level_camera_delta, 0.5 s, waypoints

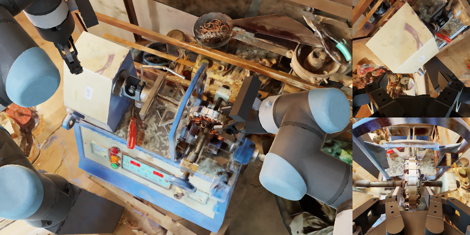R 109 751 256, -49 84 23, 41 -1 91, 42. L -249 666 386, -4 100 -1, 43 1 -90, 85. Camera 971, -1 94 33, 100 1 0

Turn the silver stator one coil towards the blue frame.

R497504501499501500493 L500500500
